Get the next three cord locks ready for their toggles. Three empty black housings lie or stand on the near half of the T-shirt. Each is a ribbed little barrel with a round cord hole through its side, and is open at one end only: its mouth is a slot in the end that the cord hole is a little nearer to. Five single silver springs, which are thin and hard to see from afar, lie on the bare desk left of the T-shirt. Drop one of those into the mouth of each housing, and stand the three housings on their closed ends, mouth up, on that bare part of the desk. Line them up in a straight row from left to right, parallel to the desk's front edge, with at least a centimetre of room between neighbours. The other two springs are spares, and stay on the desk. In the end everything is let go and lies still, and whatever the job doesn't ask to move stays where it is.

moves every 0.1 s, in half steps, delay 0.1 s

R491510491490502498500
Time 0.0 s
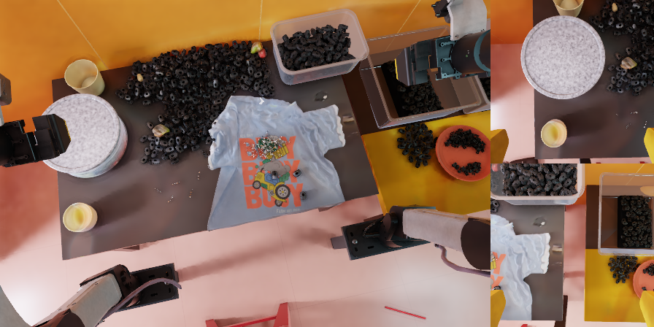C575 R584631335491589545597499522094 L411631299491588546598499520094

R483520481480504497500
R468534471477506494500
R461538467481508495500
R460542461481510495500
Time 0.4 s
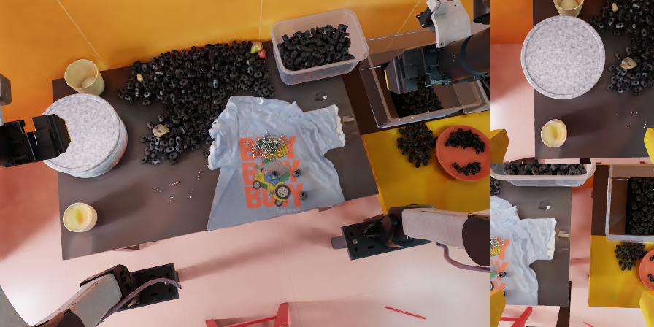C575 R579636331491594534597500524094 L411631299491588546598499520094

R461544453481512495489
R461542451483514493489
R460542449485514494495
R475526466492514497500
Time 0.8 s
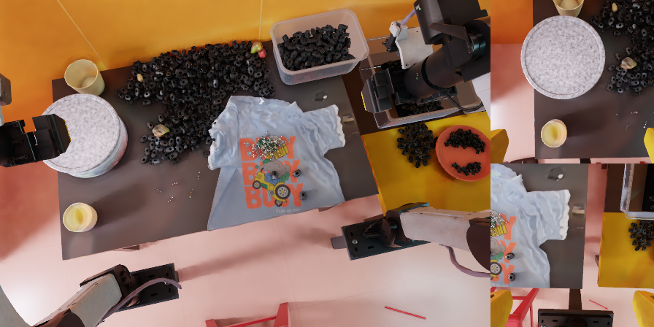C575 R571645323495598520597500523084 L411631299491588546598499520094

R475526466492514497488
R468532460488514496488
R457540453485512495495
R471528465490512498500
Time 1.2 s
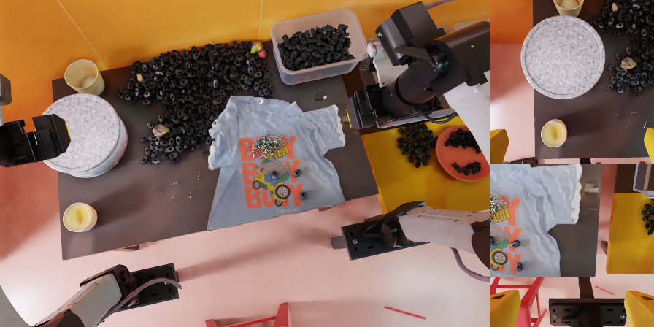C575 R565651316498599511598500521072 L411631299491588546598499520094

R471532467488514498489
R464538462486512498489
R453548454482512497494
R462536470486510500500
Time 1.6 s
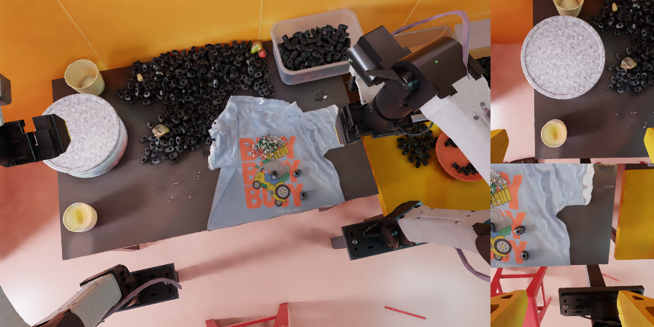C575 R559658309502600502598498518062 L411631299491588546598499520094

R460538469486512502489
R453540464484512501489
R445550453478510500494
R457538465484510501500
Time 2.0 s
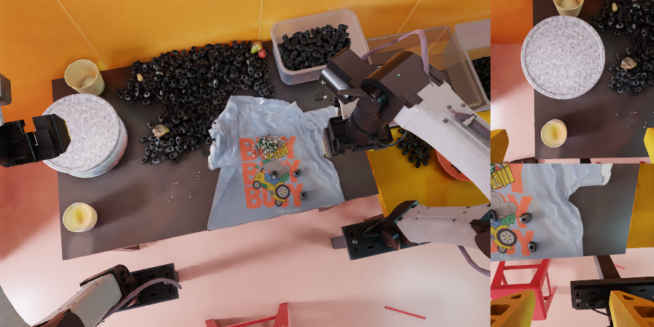C575 R553665303504600494599497516051 L411631299491588546598499520094

R457538463484512501489
R454540460482510501489
R445550451478510500495
R460538461482510501500
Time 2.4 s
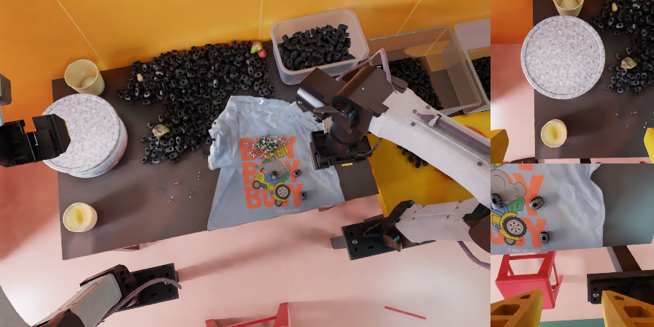C575 R547672297505599484599498514040 L411631299491588546598499520094

R462540461480510501488
R460548461478510500488
R460552461476510500495
R473558469478510500500
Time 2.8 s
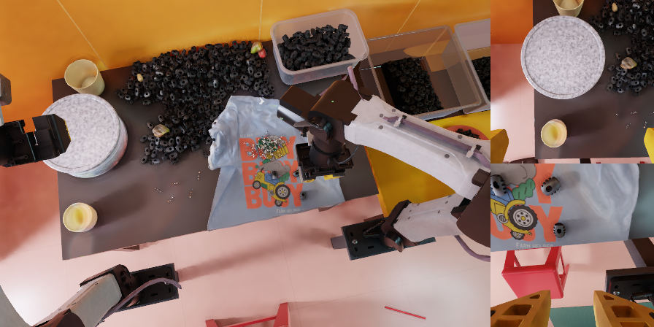C575 R541680292505597474599498511029 L411631299491588546598499520094

R483556481486508502500
R490554486488506500500
R492544489490504500500
R493526493494504501500
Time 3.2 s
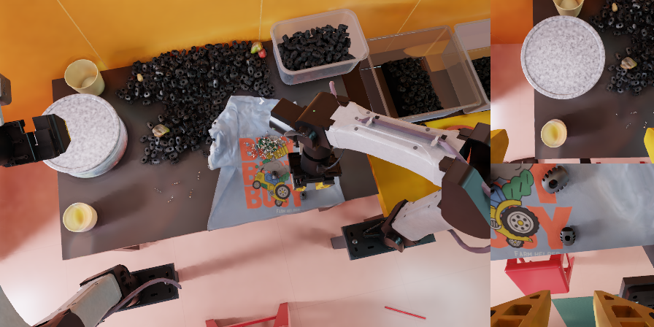C575 R539689289504594467600498508029 L411631299491588546598499520094

R495522495
R494522497
R496524497
R497522495
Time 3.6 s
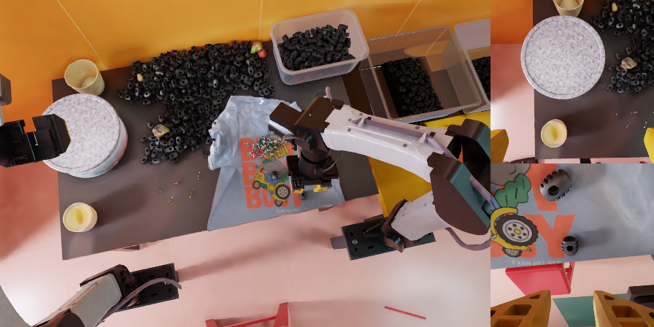C575 R538693289504594466600499507029 L411631299491588546598499520094

R496520497
R496518497
R496520497
R496516497
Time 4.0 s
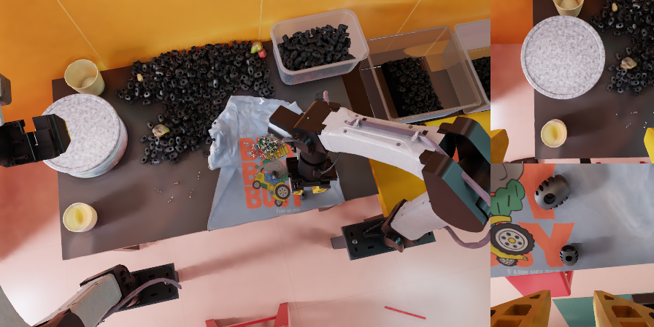C575 R538697288504594466600499507029 L411631299491588546598499520094

R496510497
R496504497
R494504499
R494504499
R494504499
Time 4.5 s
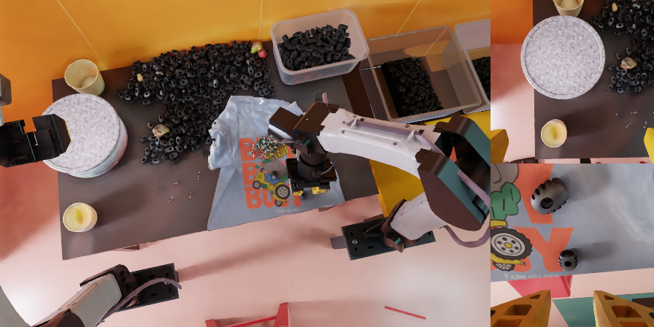C575 R538698288504594466600498507029 L411631299491588546598499520094

R496502497
hold
hold
hold
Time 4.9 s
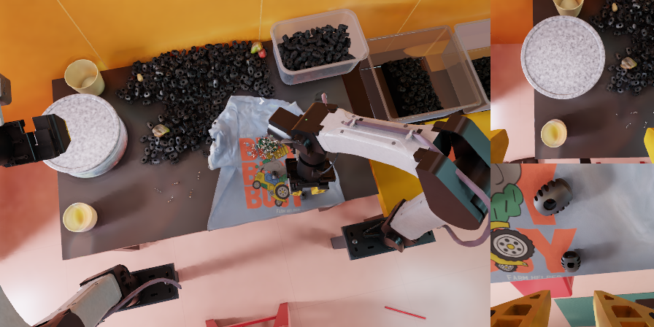C575 R538698288503594465600499506029 L411631299491588546598499520094

hold
R500514498500494500500
R499524496500490500500
R501528492498488498500
R503524492500486500500
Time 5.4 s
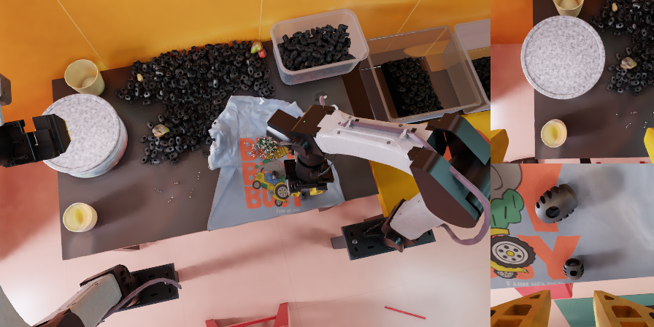C575 R538701288504593465600498507029 L411631299491588546598499520094

R503518496500488500500
R502516500502490500500
R502516502502492500500
R502516500502492500500
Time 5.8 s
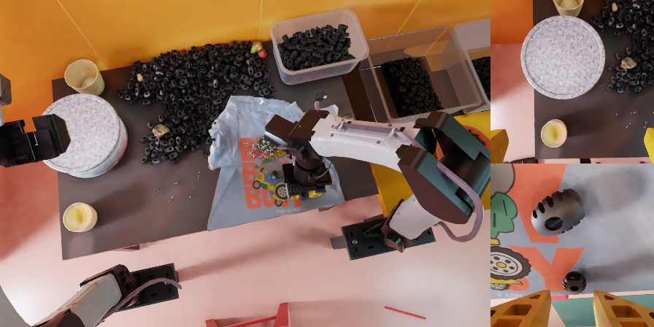C575 R537704287505593464600499510029 L411631299491588546598499520094

R504514501500492500500
R504510501500494500500
R504504503
hold
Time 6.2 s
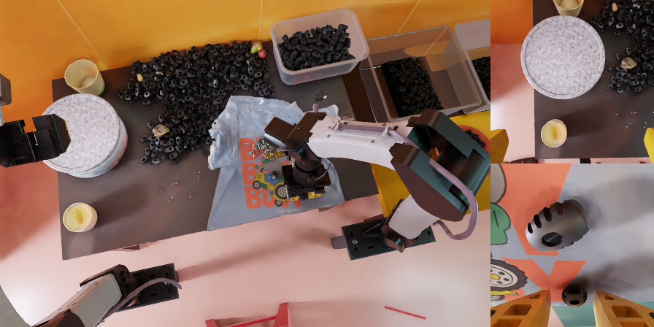C575 R538706287505593464599499511029 L411631299491588546598499520094

hold
hold
hold
hold
hold
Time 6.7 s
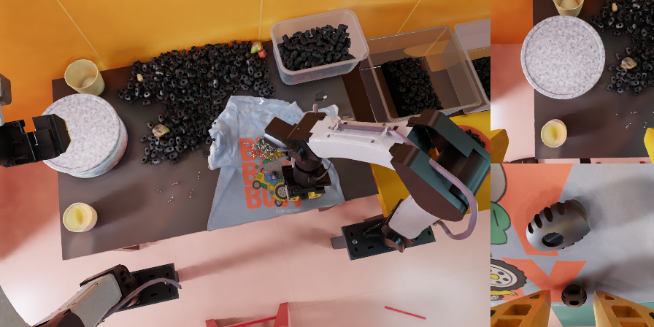C575 R538706287505593464599499512029 L411631299491588546598499520094

R499500504
R499500506
R499500506502500500481
R497500506502500500481
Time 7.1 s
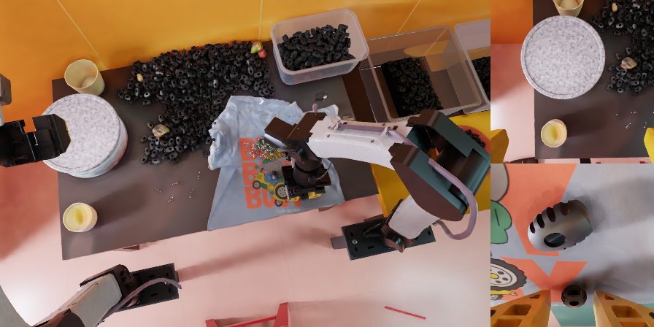C575 R538706287505593464599499513024 L411631299491588546598499520094

R497500506502500500492
R497498504
R499498504
R497498506
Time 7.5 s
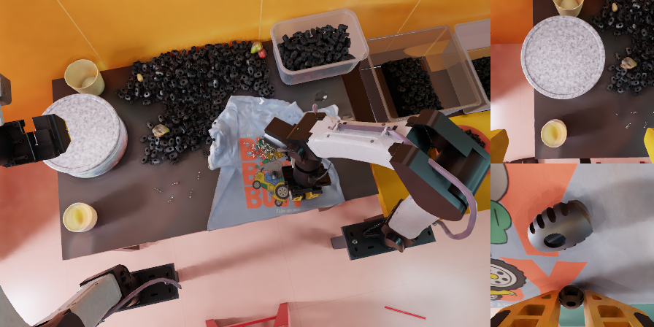C575 R538706287505593464599499514015 L411631299491588546598499520094

R497476506502500500506
R497454506
R491436509515498505500
R479424515533496511500
R454436511546494514500
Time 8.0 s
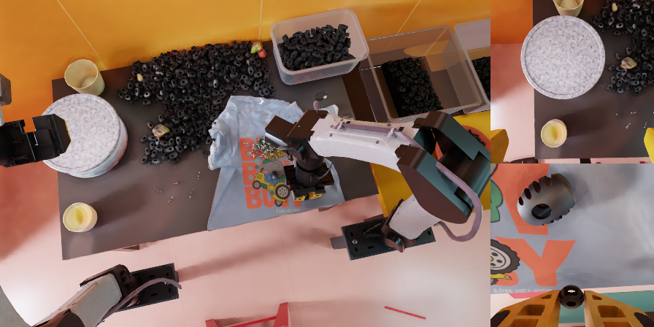C575 R539702286508593465599497515015 L411631299491588546598499520094

R435456504551494512500
R421476497547498510500
R415482499545502509500
R415480500541506509500
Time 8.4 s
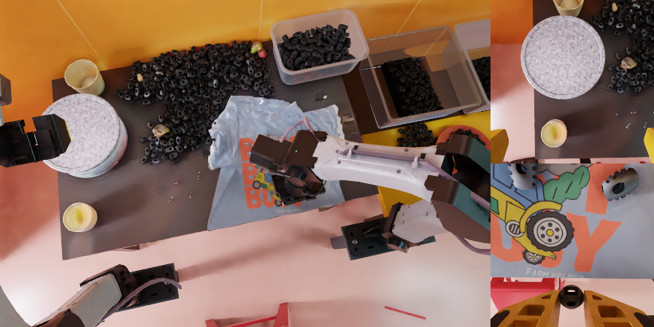C575 R530697284504599488597499524015 L411631299491588546598499520094

R413486498539506508500
R413490498539506508500
R413490498539504510500
R411486500539504512500
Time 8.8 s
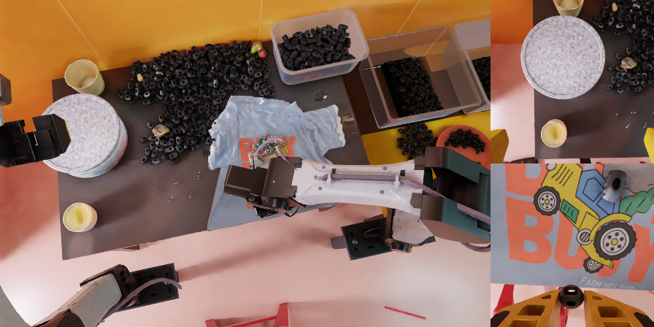C575 R516697282500600506596498528015 L411631299491588546598499520094

R409486500539504512500
R411486498539502512500
R409484498540502515500
R407484497540502515500
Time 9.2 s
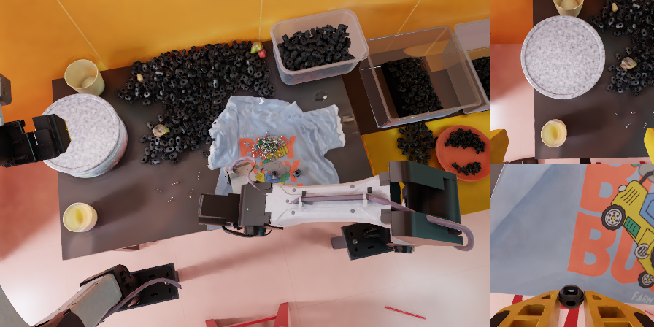C575 R502698279496597523595497531015 L411631299491588546598499520094

R409482498540502517500
R407482497540500519500
R407480497540500519500
R408480495538500518500
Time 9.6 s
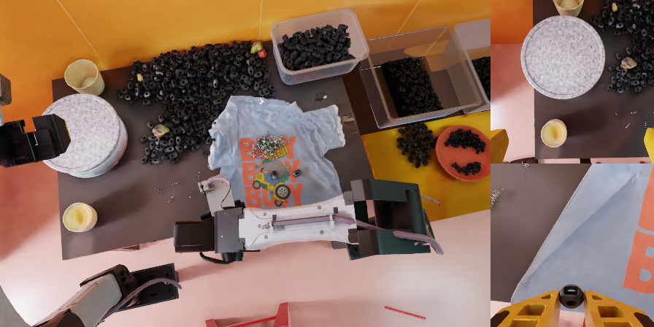C575 R489698277489591540594496535015 L411631299491588546598499520094

R408480495540498519500
R406480493540498519500
R410478494540498519500
R410478492539498520500
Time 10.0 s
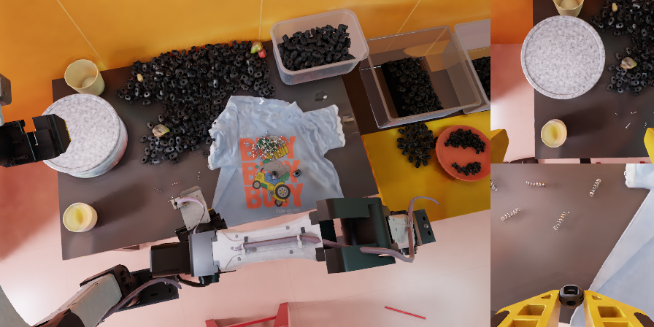C575 R474699274481582554592496538015 L411631299491588546598499520094

R410476492539498520500
R436476496530498517500
R465476503520500511500
R485476506513502508500
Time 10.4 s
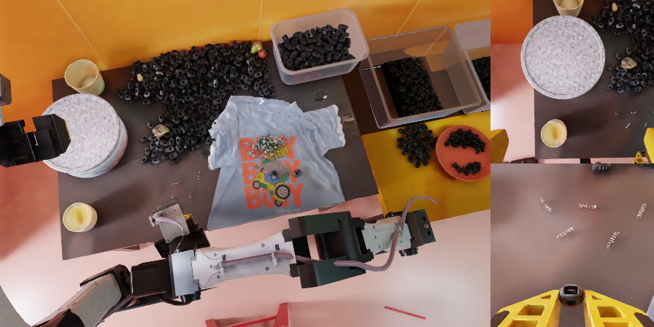C575 R463699272475572565592497540015 L411631299491588546598499520094

R485478504509502508500
R488482502507502505500
R488484500505500505500
R494488499
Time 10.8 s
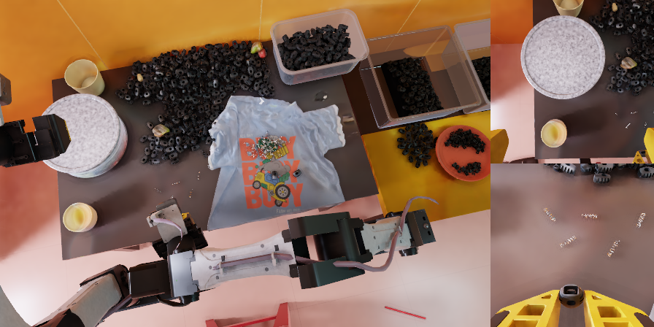C575 R461697273473569567592497539015 L411631299491588546598499520094

R498496498
R498496498
hold
hold
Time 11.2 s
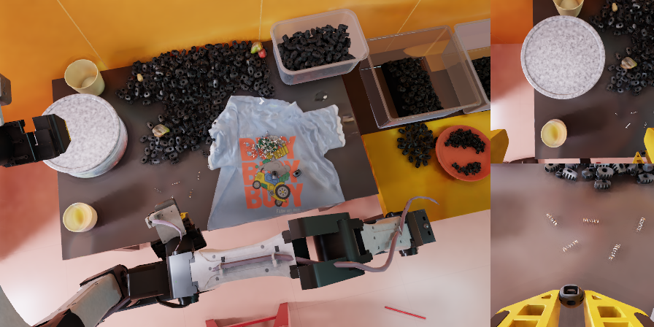C575 R461696273473568568592497539015 L411631299491588546598499520094

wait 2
R496500499504490503500
R490498498507478505500
R490500496514466500500
R492488497519456497500
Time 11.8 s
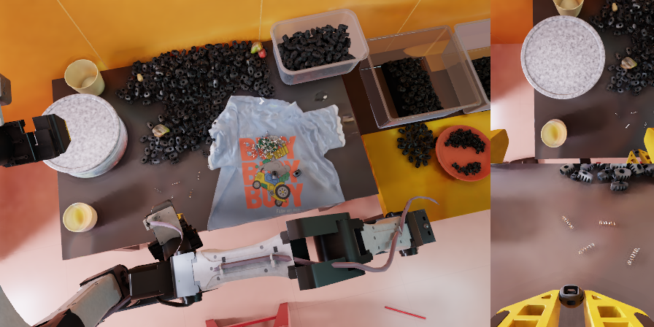C575 R457699272465565567589502545015 L411631299491588546598499520094

R481468495522452502500
R477464494522450502500
R481472493522448500500
R487482494521446497500
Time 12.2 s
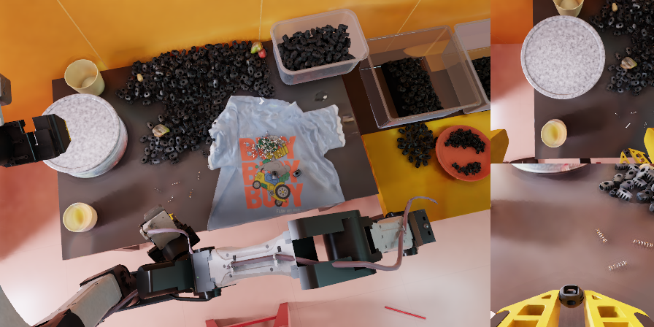C575 R451698271445555563577504563015 L411631299491588546598499520094

R499500496515448494500
R504508499511454494500
R507506505507466493500
R507502505503478494500
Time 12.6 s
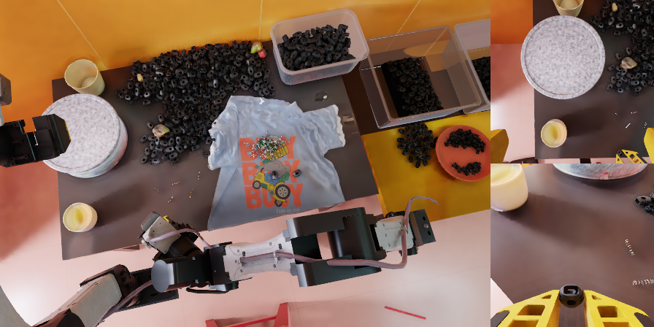C575 R449700269431549553561499580015 L411631299491588546598499520094

R506498503499486496500
R506500503496490499500
R507504505496494501500
R509510508
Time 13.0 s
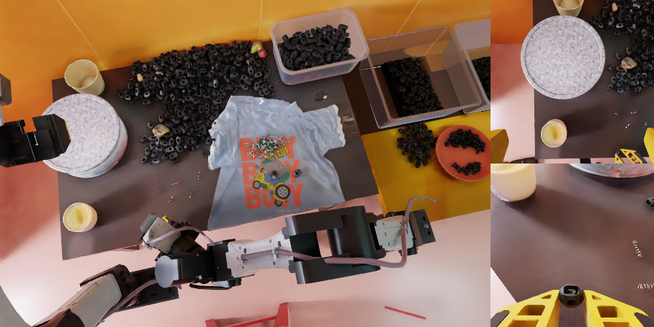C575 R448701269428550549555497583015 L411631299491588546598499520094

R511514510
R513516510497496495500
R515518510497496495500
R515518510497498495500
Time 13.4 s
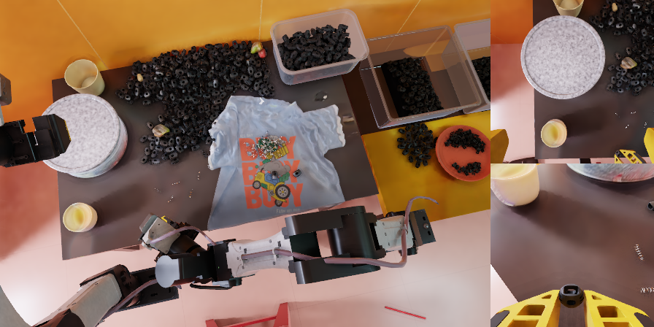C575 R448700268427548549555498584015 L411631299491588546598499520094

R515518510497498495500
R513516510497498495500
R509512509
R503504505
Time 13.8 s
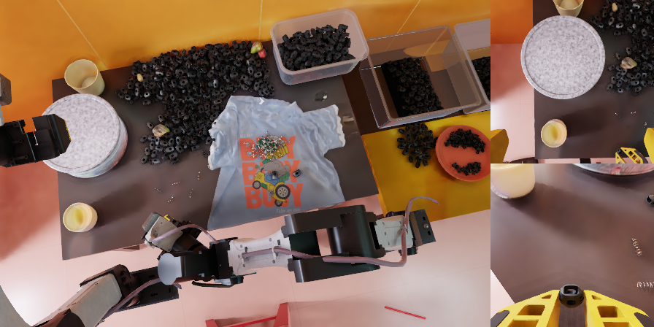C575 R449702270428550548555497584015 L411631299491588546598499520094

hold
R500496498
R500494498
R500494500
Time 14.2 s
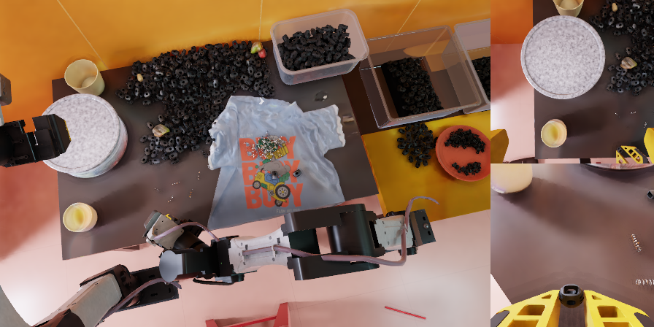C575 R450704270428551547554498584015 L411631299491588546598499520094

R498492500
R498492500
R498492500
R498492500
R498492500
R498492500
R498492500
R498494500
R498492500
R498494500
R498494500
R498494500
R498494500
R498494500
R500496500
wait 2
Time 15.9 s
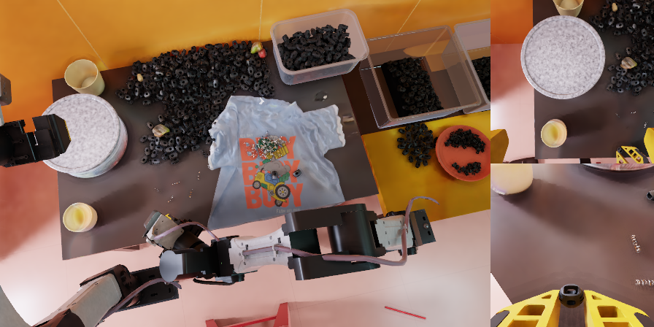C575 R450703270428551547554498584015 L411631299491588546598499520094

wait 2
R498504502
R497508504
R495510505
R495516507
R495522507
R497530508
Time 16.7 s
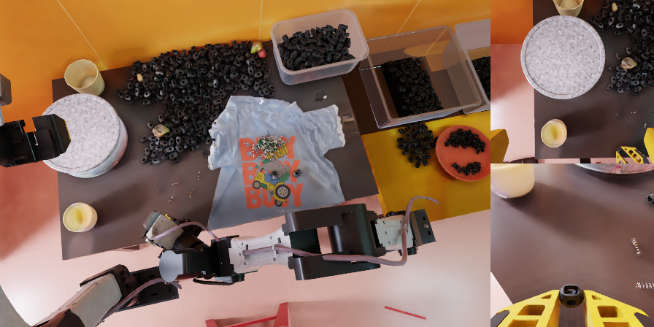C575 R449702270427550547554499584015 L411631299491588546598499520094

R499532508
R501536506
R503538507499500494500
R503538507499500494500
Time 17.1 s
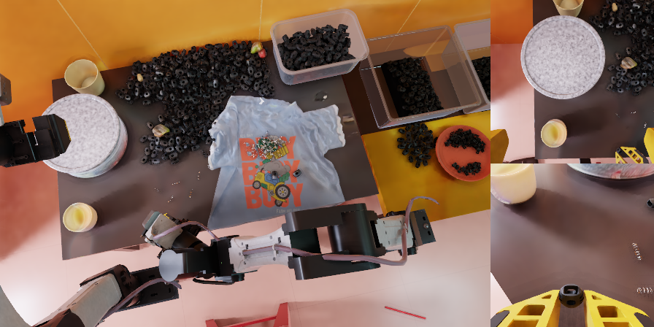C575 R449701270426549547554500584015 L411631299491588546598499520094

R503538507499500494500
R503540507499500492500
R503538505499500492500
R502528500
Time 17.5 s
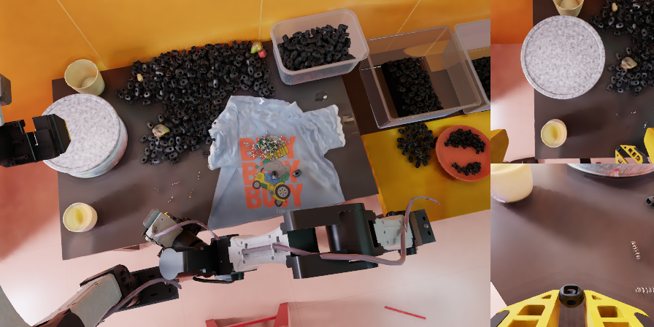C575 R449703271427549548554499584015 L411631299491588546598499520094

R498512498
R496500497
R496498499
R496498499
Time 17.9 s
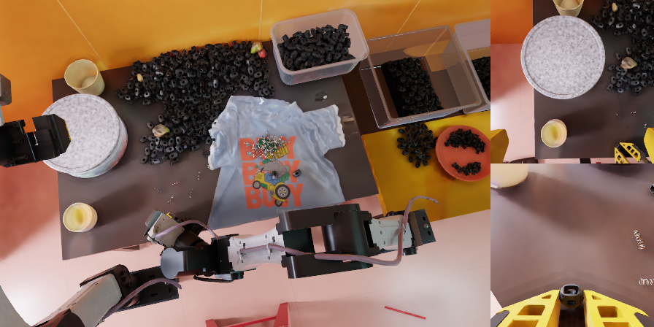C575 R449706271428551547554498584015 L411631299491588546598499520094

hold
hold
hold
hold
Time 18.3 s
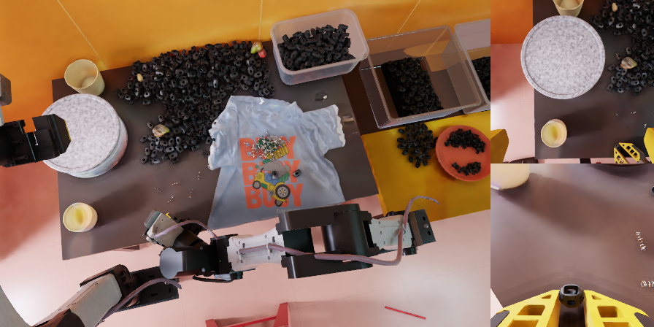C575 R449706271428551547554498584015 L411631299491588546598499520094

R500500500500500500532
R500500500500500500532
R500500500500500500516
hold
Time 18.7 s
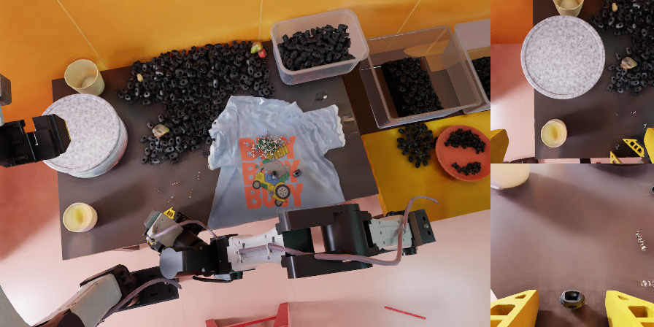C575 R449706271428551547554498584046 L411631299491588546598499520094

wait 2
R500478500
R500458500
R500436500495504495500
R500414500487508490500
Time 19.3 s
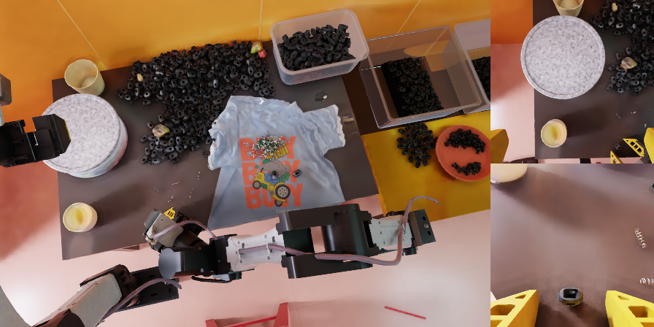C575 R450707271431554547554495584046 L411631299491588546598499520094

R511416508480516489500
R516418513475524494500
R537428522470530495500
R550440528468532497500
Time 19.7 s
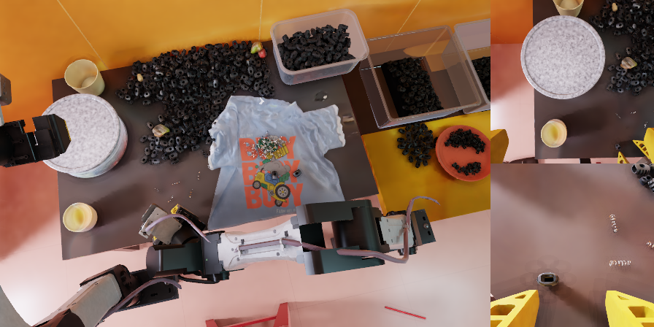C575 R456703273448570548558489580046 L411631299491588546598499520094

R558446532466532497495
R558448530466532497495
R558450528466532497495
R557452525466532497500
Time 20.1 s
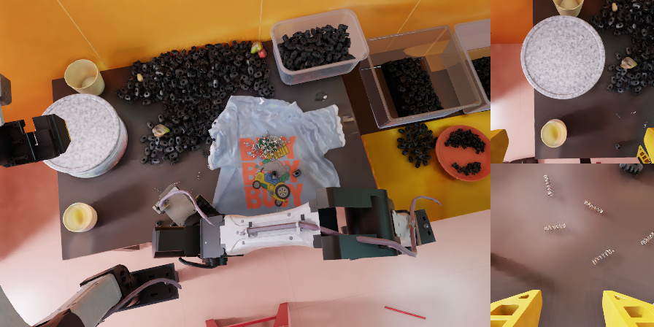C575 R469701279468583545570489571041 L411631299491588546598499520094

R559454526464532498500
R559456524464532498500
R561460524464530498495
R563464522464530496495
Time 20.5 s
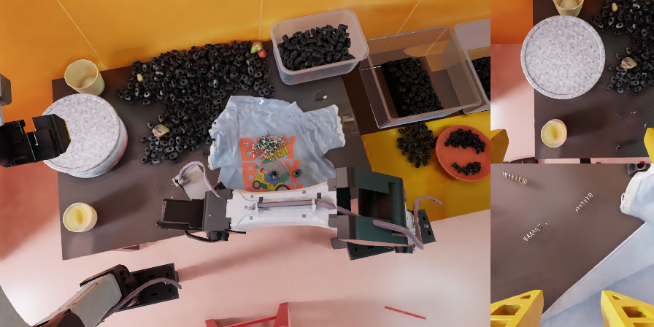C575 R482699285485593534581492559038 L411631299491588546598499520094

R568470521462528496500
R570474519461528494500
R574476518461528494500
R578480517461526494500
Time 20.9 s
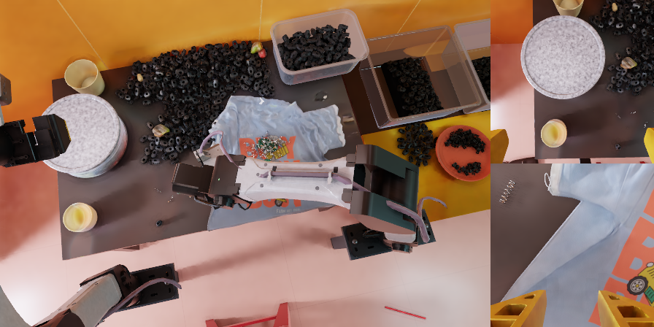C575 R493697291498598517589494545035 L411631299491588546598499520094

R578480517460526496500
R583484513458524495500
R583486511458524497500
R578488508460520498500
